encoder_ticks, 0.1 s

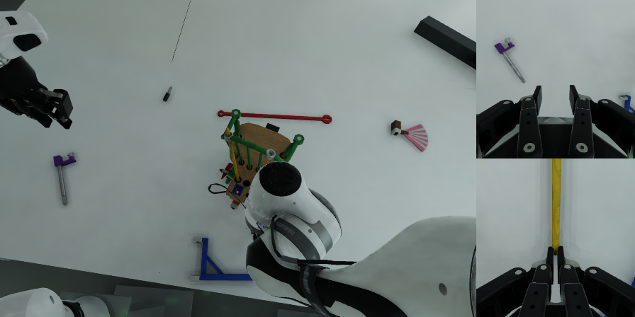R joints 8 6 42 -142 -1 147 128, 292 -25 21, -5 5 -100, -97 -22 4, 7. L joints 27 -34 -22 -130 -12 99 11, 391 418 312, 0 0 -100, 5 -100 0, 40. Camera 140 8 756, 45 5 -89, 14 -99 1
2135,2115,2524,436,2041,3723,3508,7,2350,1659,1800,567,1910,3170,2168,40

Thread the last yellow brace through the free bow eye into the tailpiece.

2113,1901,2482,357,2375,3664,3179,0,2350,1659,1800,567,1910,3170,2168,40
